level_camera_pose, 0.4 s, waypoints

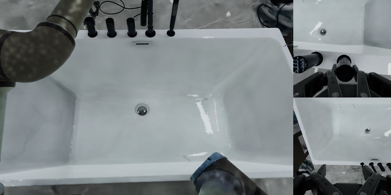R 374 331 315, 1 88 48, -100 2 -3, 88. L -268 674 748, 3 99 -14, -99 2 -11, 41. Camera 1309, 1 89 45, 100 -1 0
R593583329501588548400502497088 L433669437503599486401502489041

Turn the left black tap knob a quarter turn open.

L433665437503599486401502489066
